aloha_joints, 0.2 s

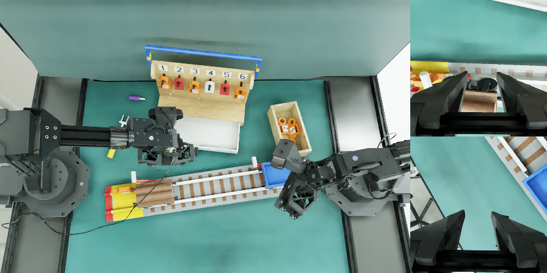R joints 11 -29 41 7 48 42, -76 -179 202, -18 43 -88, 78 -49 -40, 32. L joints 8 8 17 3 73 -87, 51 131 107, 2 16 -99, 7 -98 -16, 34. Camera -198 26 1035, 33 -2 -94, -1 -100 1
[0.140, 0.148, 0.299, 0.051, 1.281, -1.526, 0.49, 0.194, -0.509, 0.707, 0.114, 0.842, 0.734, 0.46]

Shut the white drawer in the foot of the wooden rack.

[0.058, 0.221, 0.248, 0.233, 1.201, -1.613, 0.52, 0.194, -0.509, 0.707, 0.114, 0.842, 0.734, 0.46]
